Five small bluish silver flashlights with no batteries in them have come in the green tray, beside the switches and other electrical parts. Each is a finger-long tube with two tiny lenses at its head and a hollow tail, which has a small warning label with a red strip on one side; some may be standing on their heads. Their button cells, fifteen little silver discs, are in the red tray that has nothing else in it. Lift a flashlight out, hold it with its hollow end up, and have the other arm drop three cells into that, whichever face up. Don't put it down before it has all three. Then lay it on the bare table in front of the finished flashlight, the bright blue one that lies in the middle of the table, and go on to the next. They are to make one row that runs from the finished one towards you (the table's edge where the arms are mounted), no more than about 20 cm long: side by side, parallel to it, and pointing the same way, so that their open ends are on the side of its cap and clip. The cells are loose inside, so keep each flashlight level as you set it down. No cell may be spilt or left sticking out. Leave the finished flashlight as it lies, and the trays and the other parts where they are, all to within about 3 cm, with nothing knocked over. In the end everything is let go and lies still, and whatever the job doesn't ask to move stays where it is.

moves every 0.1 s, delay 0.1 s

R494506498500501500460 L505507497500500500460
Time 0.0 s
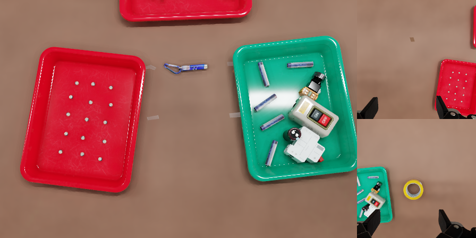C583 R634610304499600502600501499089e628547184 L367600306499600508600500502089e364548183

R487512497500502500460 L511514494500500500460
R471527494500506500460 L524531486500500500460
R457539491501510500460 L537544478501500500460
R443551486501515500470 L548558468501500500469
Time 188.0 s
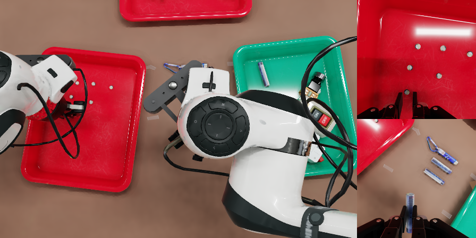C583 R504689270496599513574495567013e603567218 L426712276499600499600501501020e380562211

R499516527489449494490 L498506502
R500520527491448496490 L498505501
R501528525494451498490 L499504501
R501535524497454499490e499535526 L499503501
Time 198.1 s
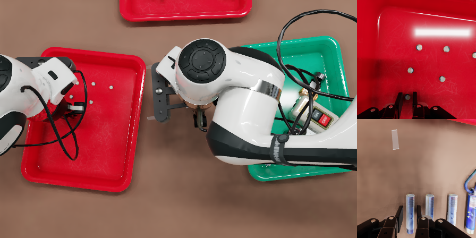C583 R506715282501600500494500600025e601592238 L425715277500600500600500500020e380563213

R502500500
R502500500
hold
hold
hold
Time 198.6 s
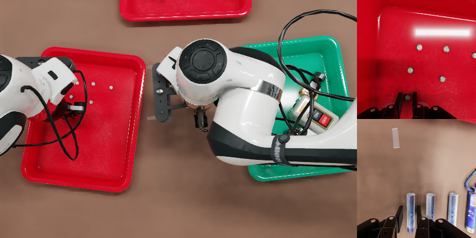C583 R507715282501600500494500600025e601592237 L425715277500600500600500500020e380563213

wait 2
R500490500
R499481500
R500467500500494500500
R501456499499488501500
R511449501498472501500
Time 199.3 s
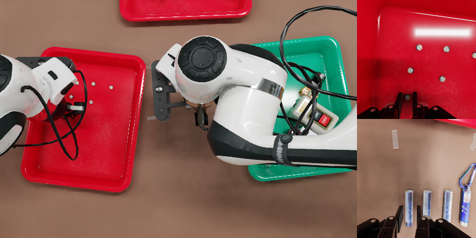C583 R507711283502600501492499600025e602590237 L425715277500600500600500500020e380563213

R521447504498460501500
R533459509497451501500
R541471512496448501500
R544486514496446501500
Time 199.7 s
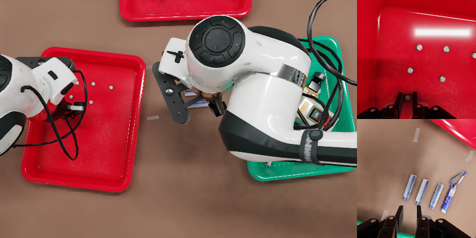C583 R513696287502600503455498589025e610583235 L425715277500600500600500500020e380563213

R544495514496446501500e537494501
R542499515497445501500e536497502
R541499517499444502500
R541499519500444502500
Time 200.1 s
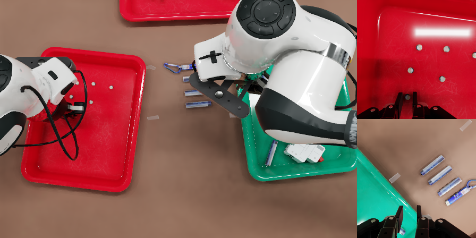C583 R528694292503600500415502553025e621580235 L425715277500600500600500500020e380563213

R542500522500444503500
R539511522500448503500
R535521521500452503500
R520531515499466504500
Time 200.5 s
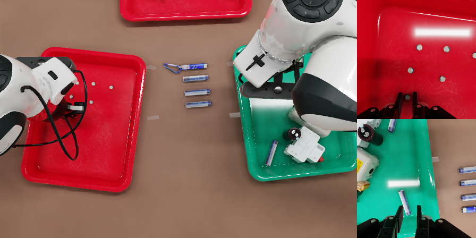C583 R544695298504600501400504501025e631580235 L425715277500600500600500500020e380563213

R504538510498479506500
R492536507499489507500
R486532506499493506500e500525515
R485524506500495506500
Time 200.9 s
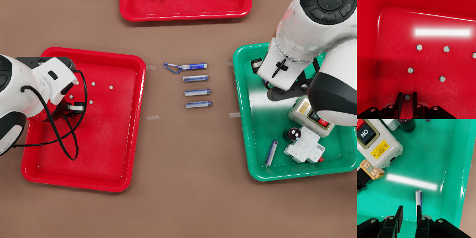C583 R551704300504600501402504480025e636584237 L425715277500600500600500500020e380563213

R485518508500496505500
R486513509501497504500
R486510509501497504500
R486509509501497504500
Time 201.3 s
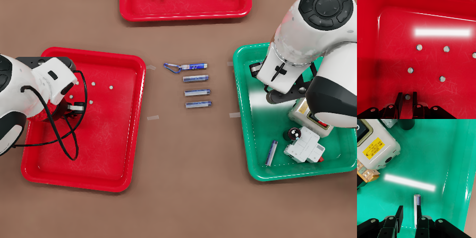C583 R551708299503600500402503479025e636586238 L425715277500600500600500500020e380563213

R486508509500497504500
R487507509500497504500
R487507509500497504500
R487507509500497504500
R488507509500498503500
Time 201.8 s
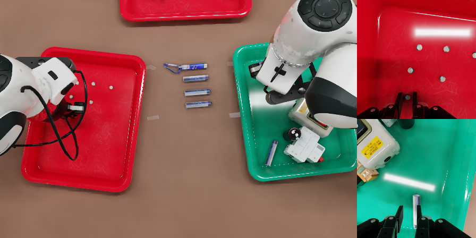C583 R550708299503600501403503478025e636587239 L425715277500600500600500500020e380563213

R491506508
R494503506
R497501504
R500498502
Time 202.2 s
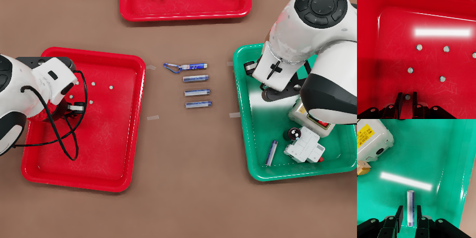C583 R547711301500600500403500476025e635589240 L425715277500600500600500500020e380563213

R502497500
R502497499
R502497498
R502497498
R502497498
R502497498
R502497498
R502498498
R503498498
R503498498
R503498498
R503498498
R503499498
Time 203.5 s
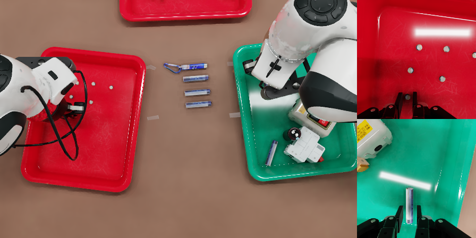C583 R547710302500600500403500476025e635590241 L425715277500600500600500500020e380563213

R502500498
R501500498
hold
hold
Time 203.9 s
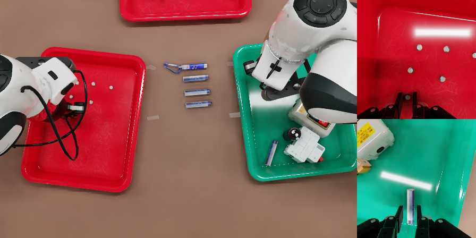C583 R547710301501600501403501476025e635589240 L425715277500600500600500500020e380563213

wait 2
R501504500
R501509500
R501512499
R500514500
R498513501
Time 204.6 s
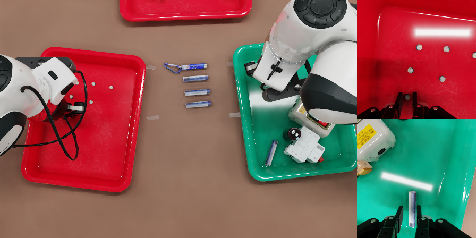C583 R548711301501600500403501476025e635589240 L425715277500600500600500500020e380563213

R495512502
R493511503
R492510503
R491509503501500503500
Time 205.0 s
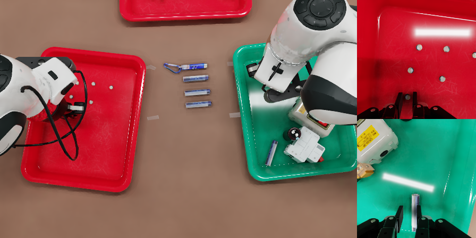C583 R550712300502600500403502476025e635590240 L425715277500600500600500500020e380563213

R491509503501500503500
R491509503501501503500
R492508502
R493507501
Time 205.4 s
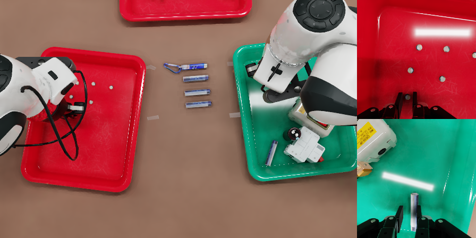C583 R549713301502600501403502476025e635590241 L425715277500600500600500500020e380563213

R495505501
R497502502
R499500504
R500498504
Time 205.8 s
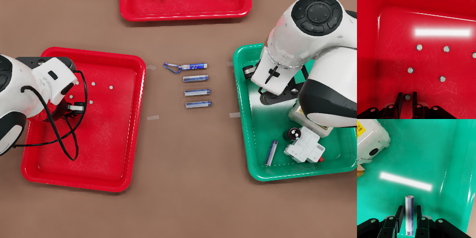C583 R547715300500600500403500477025e635591241 L425715277500600500600500500020e380563213

R500498504
R500498502
hold
hold
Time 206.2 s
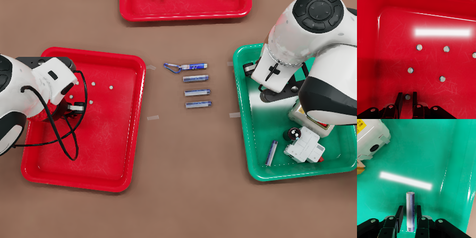C583 R547715302500600501403500477025e635592241 L425715277500600500600500500020e380563213

hold
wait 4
R501500499500499500476 L500499500500500500482
R501499499500499500476 L500499500500500500482
R501499499500499500477 L500499500500500500484
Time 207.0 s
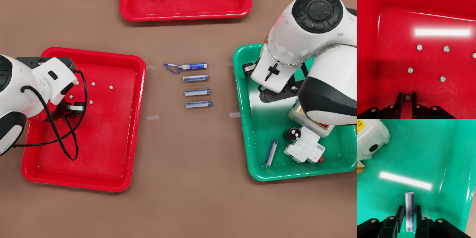C583 R547715301500600501403500477018e635592241 L425715277500600500600500500013e380563213

R501499499500499500488 L500499500500500500495
R501500499500499500488 L500499500500500500495
R501500499500499500488 L500499500500500500495
hold
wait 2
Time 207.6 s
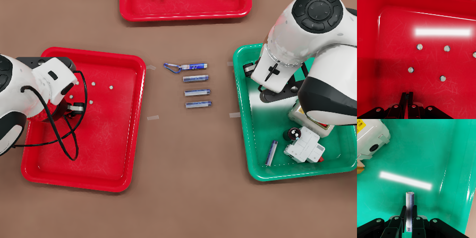C583 R547715301500600501403500477013e635592241 L425715277500600500600500500008e380563213

hold
R501490499
R501481499
R501463498500502500490
R502448498500504500490
R503444495499516499490
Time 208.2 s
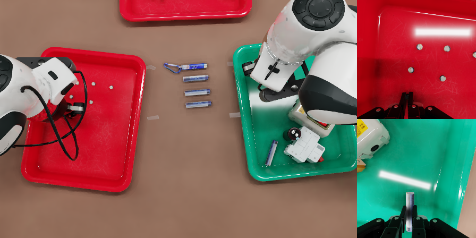C583 R546710302499600501403499476013e636590241 L425715277500600500600500500008e380563213

R503444490499529498490
R499451483499542498490
R495458476499549497490
R492466471499553497490
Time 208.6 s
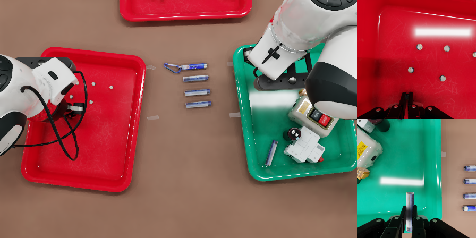C583 R544695301498600501400498502013e636584237 L425715277500600500600500500008e380563213

R491473470498555497490
R490479471498556498490
R489483473498556499490e472463469
R489487476499557499490e472465469
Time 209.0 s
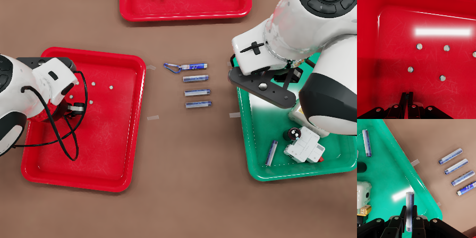C583 R539689293498600498415500552013e632576232 L425715276500600500600500500008e380563212

R489490479500557500490
R489490481501557501490
R489490482501557502490
R490490483501558503490
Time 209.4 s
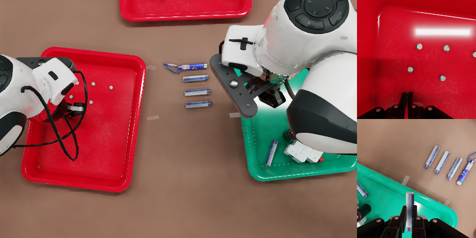C583 R534688285497600496454502589013e626570227 L425715276500600500600500500008e380563212

R490490484502558504490
R490489485503558505490
R491488485504557506490
R492487485505557506490
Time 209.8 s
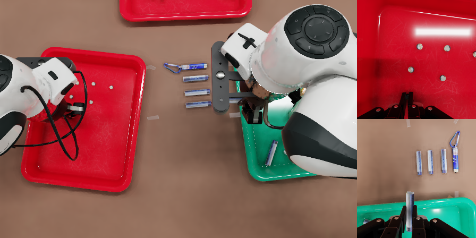C583 R529687279491600497508503600013e623566222 L425715276500600500600500500008e380563212

R492487486507558507490
R492486487509557507490
R492485487511557508490
R493483488512553508490
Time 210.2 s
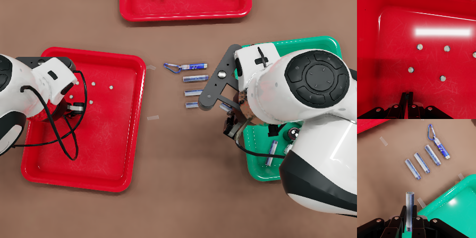C583 R524688272486599507558503581013e617560214 L425715277500600500600500500008e380563212

R493481491515549508490
R494479494517544508490
R493479495517541508490
R491479494518538508490 L501491500
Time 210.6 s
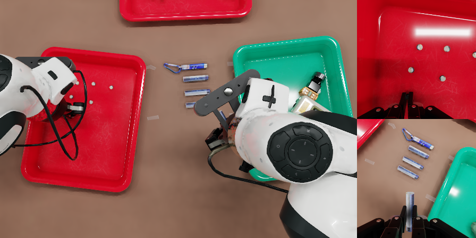C583 R520688266489597523588499547013e610556204 L425715277500600500600500500008e380563212

R489478493519536508490 L501482500
R488478490523534507490 L509463495
R486476488526534506490 L517446490
R479474485534531505490 L536439477
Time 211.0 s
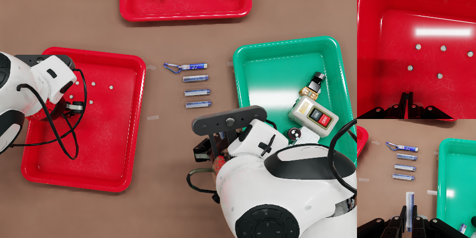C583 R517688261496590543599497515013e604555199 L426710276499600500600501500008e380561209

R472473482540527504490 L551437466
R463478478545518503490 L562442458
R455488475546510502490 L568448453
R450503477547501502490 L571452453
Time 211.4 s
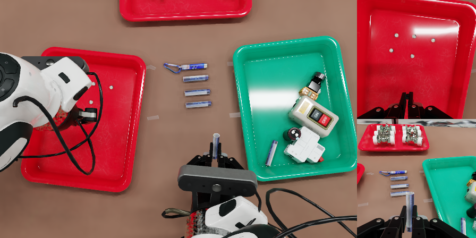C583 R513681253510564576599496490013e593558193 L440691268499600500600501500008e380554196

R448516481547495501490e409569497 L572453456
R452526491542492501490e413576492 L573454459
R457530498539491501490 L573455462
R466524505527494502490 L567473469
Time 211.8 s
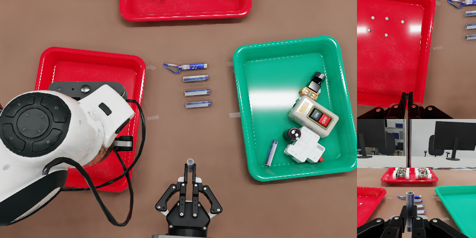C583 R500683245503521598600499497013e571573192 L460677253498600502600502499008e382551187

R473516509517498503490 L562491475
R480506510508501503490 L547511486498499498493
R483496511504501503490 L537525496
R487491509502501503490 L527530504
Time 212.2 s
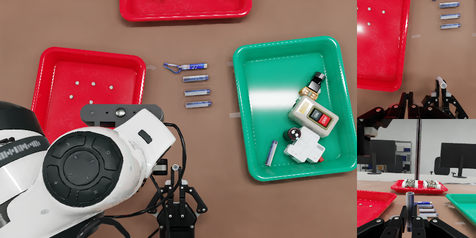C583 R493692245499503600600499501013e558589190 L475671244499600502600501500008e385551185

R491491506502500502490 L524529508
R494493505 L521523509
R495495504e500502502 L520518508
R495495504e500502503 L518513508
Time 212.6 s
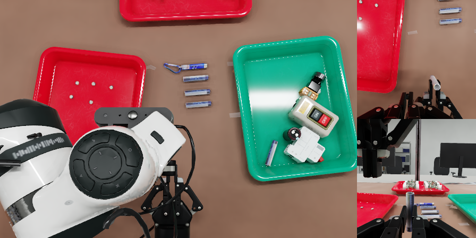C583 R491691245499503600600500501013e557590190 L478677244498600500600502500008e388554190

R496495504 L517510507
R498497504 L516508507
R499497505 L515508507
R499497505 L514508507
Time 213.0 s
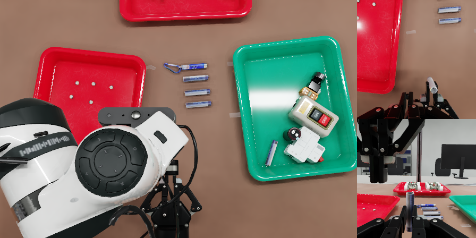C583 R491690245498502600600501501013e557590190 L479678244499600500600501500008e389554192

R499498504 L514508507
R499499502 L512508506
L509507504
L505504502
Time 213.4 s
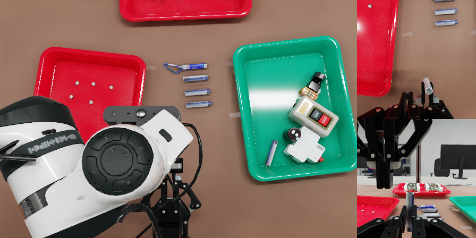C583 R490689247499501600600501501013e557590191 L481679245500600501600500500008e390556193

L502501501
L500497501
L498496500
L497496499
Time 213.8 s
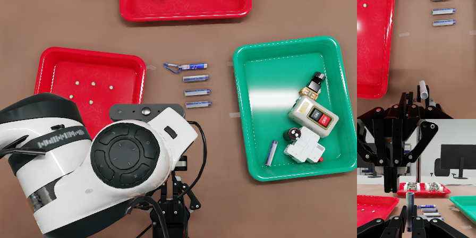C583 R490690246499502600600501501013e557590191 L483681246500600500600500500008e391557195

L497497499
L496497499
L496497499
L496497498
L496497498
L496498498
L496499498
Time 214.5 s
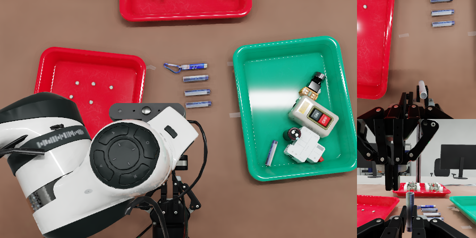C583 R490690246499502600600501501013e557591191 L483680246500600500600500500008e391557195

L496500497
L496501498
L497501498
L499501499
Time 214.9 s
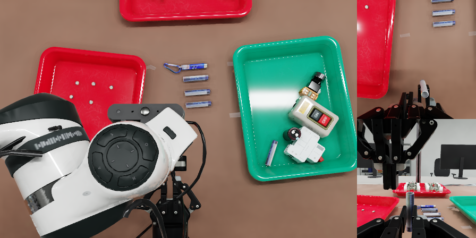C583 R490690246499502600600501501013e557591191 L482680246500600501600500500008e391556194

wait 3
L508499500
L514498500
L519498500
L523499500
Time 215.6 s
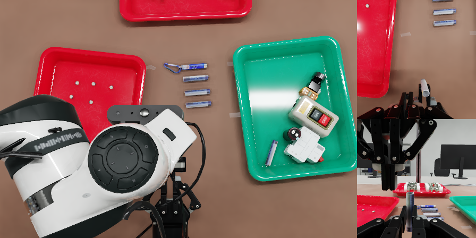C583 R490690246499502600600501501013e557591191 L482680245500600501600500501008e391556194

L522501501
L521505502
L518507504
L517509505
